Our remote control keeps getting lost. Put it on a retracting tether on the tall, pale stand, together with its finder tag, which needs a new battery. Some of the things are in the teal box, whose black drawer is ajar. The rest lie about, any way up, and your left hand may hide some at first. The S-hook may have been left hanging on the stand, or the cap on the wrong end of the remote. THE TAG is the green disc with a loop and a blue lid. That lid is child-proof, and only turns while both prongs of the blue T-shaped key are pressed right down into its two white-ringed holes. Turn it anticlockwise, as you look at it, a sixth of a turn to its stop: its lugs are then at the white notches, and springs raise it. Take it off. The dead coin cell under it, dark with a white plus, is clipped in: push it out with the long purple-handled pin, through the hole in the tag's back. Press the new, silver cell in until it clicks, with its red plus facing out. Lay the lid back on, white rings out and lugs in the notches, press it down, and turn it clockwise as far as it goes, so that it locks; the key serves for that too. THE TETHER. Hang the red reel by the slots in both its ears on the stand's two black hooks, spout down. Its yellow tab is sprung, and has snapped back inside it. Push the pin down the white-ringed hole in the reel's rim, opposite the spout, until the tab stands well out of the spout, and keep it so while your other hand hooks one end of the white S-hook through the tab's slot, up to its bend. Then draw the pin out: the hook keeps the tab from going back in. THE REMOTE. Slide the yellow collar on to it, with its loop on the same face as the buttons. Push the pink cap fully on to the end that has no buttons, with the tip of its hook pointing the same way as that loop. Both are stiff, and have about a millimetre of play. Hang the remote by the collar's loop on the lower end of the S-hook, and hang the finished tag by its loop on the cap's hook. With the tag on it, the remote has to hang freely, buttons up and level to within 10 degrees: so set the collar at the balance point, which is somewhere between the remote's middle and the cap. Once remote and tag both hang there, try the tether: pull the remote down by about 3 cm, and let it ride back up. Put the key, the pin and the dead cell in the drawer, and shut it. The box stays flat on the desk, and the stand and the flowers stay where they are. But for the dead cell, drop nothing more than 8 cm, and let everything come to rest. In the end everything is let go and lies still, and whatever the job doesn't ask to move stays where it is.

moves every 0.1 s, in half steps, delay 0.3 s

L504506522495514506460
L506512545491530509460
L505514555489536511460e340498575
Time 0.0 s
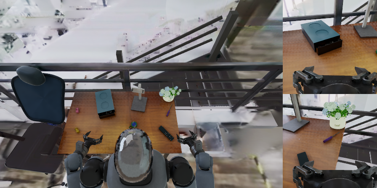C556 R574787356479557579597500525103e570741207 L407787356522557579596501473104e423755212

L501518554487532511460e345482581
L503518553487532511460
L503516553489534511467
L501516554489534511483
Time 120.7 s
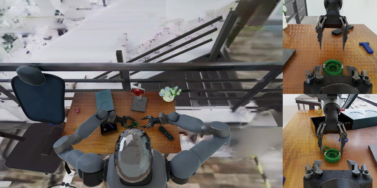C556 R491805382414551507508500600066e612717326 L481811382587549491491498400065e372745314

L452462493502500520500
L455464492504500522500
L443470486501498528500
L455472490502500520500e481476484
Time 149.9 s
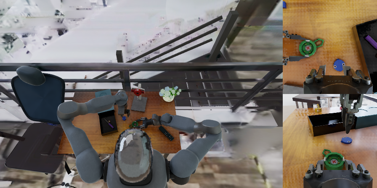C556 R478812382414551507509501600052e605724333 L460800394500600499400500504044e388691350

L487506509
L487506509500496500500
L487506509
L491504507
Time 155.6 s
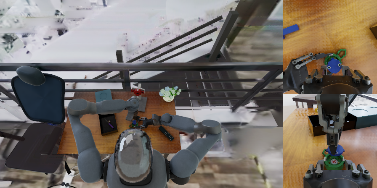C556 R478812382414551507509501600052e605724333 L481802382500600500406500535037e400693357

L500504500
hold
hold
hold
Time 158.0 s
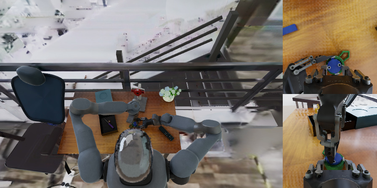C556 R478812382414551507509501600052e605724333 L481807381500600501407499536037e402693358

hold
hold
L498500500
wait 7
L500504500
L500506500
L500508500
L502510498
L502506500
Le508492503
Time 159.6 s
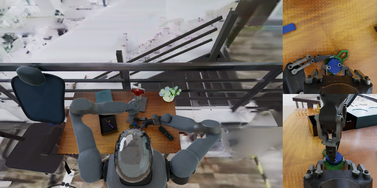C556 R478812382414551507509501600052e605724333 L481808382499600502406499535037e402693358

Le506492503
hold
hold
hold
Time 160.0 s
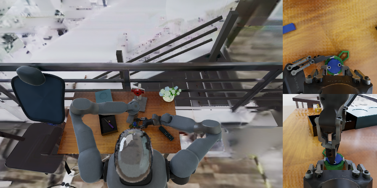C556 R478812382414551507509501600052e605724333 L481809382500600501406499535037e403693358

L500502500500500500514
L500502500500500500509
L500500500500500500507
hold
hold
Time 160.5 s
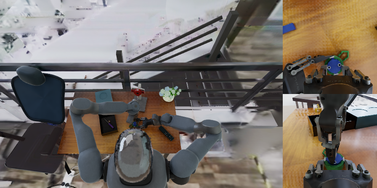C556 R478812382414551507509501600052e605724333 L481809382500600501406499535041e403692358

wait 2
L493470493496494498500
L485438488492488495500
L471448489489478491500
L462478480483472488500
L454496473481468488500
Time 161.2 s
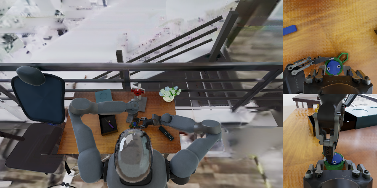C556 R478812382414551507509501600052e605724333 L480807381500600500406500533045e402692358

L456494474481468486500
L460494474481470486500
L462496474481470486500
L475498471481468486500e446526457
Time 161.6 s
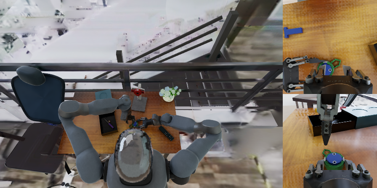C556 R478812382414551507509501600052e605724333 L473800378508599490401510514045e390689351

L481502472481468486500e452530459
L491502473481468486500
L494500475481468486500
L496502476481468486500
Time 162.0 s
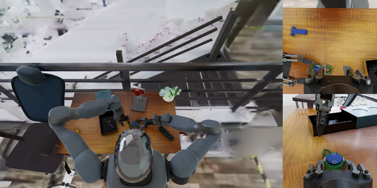C556 R478812382414551507509501600052e605724333 L465799373522596480403520488045e378691342

L496504476481468488500
L501504474481468488500
L506504475481468486500e469532463
L511506473479468486500e473534463
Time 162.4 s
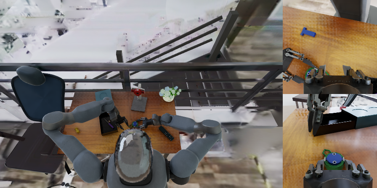C556 R478812382414551507509501600052e605724333 L464799368539588474412527460045e370696334

L517506473479468486500
L521506474481470486500
L523508472481470486500
L527508470481468486500
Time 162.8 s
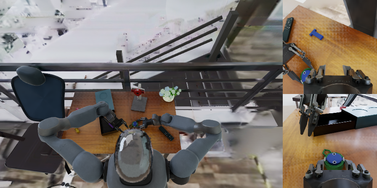C556 R478812382414551507509501600052e605724333 L465800363553580473428527437045e364701327

L527508470481468488500
L535510469479470488500
L543510470479470486500
L551512471481468486500e492536479
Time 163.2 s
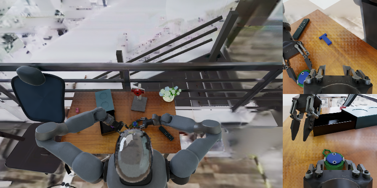C556 R478812382414551507509501600052e605724333 L469801359565572477445524420045e361704322

L557514469481468486500e496540482
L561510470481472486500
L551510475485478488500
L542508478489482491500
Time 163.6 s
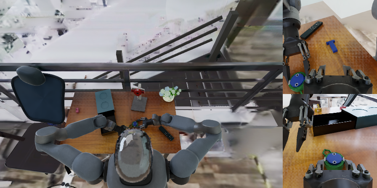C556 R478812382414551507509501600052e605724333 L478804354578561486471515406045e359709317

L524504484492490495500
L521502486492494495500
L523502492494490495500
L521504488494490495500
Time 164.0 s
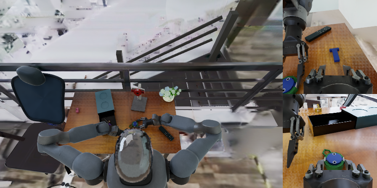C556 R478812382414551507509501600052e605724333 L487806351583555493487508401045e360714316

L517500488494494495500
L515502491494496497500
L515500493496494498500e501516494
L515500493496494498500e499516492
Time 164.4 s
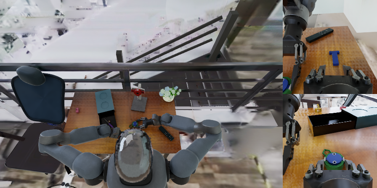C556 R478812382414551507509501600052e605724333 L490807349585552497493504400045e360716316

L515500491496494496500
L513500495498496496500
L509498495
L504496496
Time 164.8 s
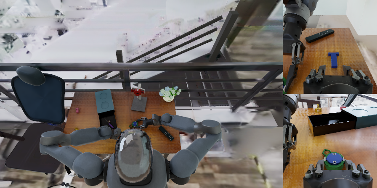C556 R478812382414551507509501600052e605724333 L493808348586551499498501400045e360719316

L502496498
L502496498
L502496498
L502496498
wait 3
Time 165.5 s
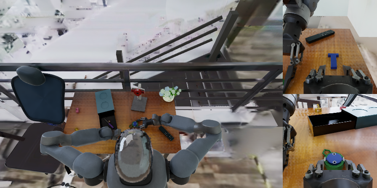C556 R478812382414551507509501600052e605724333 L494808347587550499499500400045e361720316

L516508502498498500487
L530514501498498500487
L528516499500500500490
L520516504
L516516504
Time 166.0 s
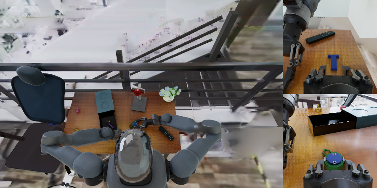C556 R478812382414551507509501600052e605724333 L497808347587549500500500400039e361721317

L514512503
L508510503
L508508503
L508510503
